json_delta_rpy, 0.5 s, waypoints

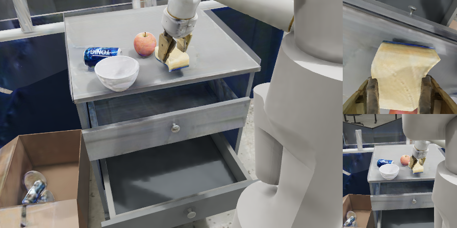R 626 -57 53, 24 7 -97, -26 96 1, 58. Camera -152 233 514, 72 -27 -64, -35 -94 0

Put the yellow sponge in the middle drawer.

{"arm": {"position": {"x": -29.9, "y": -2.6, "z": 10.1}, "rotation": {"roll": 0.0, "pitch": -0.3, "yaw": 0.1}, "grip": 0.26}}
